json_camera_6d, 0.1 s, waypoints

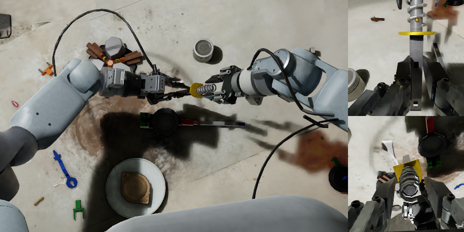R 84 -70 1049, -55 5 83, -27 93 -24, 39. L 42 -67 1105, 92 8 38, -5 99 -9, 15. Camera 1204, 0 -20 -98
{"right": {"position": [0.084, -0.070, 1.049], "rotation": [0.788, 0.360, 0.500, -0.275, 0.931, -0.239], "gripper": 0.039}, "left": {"position": [0.042, -0.067, 1.105], "rotation": [0.384, -0.066, -0.921, -0.048, 0.995, -0.092], "gripper": 0.015}}

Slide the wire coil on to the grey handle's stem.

{"right": {"position": [0.088, -0.070, 1.051], "rotation": [0.791, 0.360, 0.494, -0.278, 0.932, -0.232], "gripper": 0.039}, "left": {"position": [0.042, -0.067, 1.105], "rotation": [0.385, -0.065, -0.921, -0.050, 0.995, -0.091], "gripper": 0.000}}
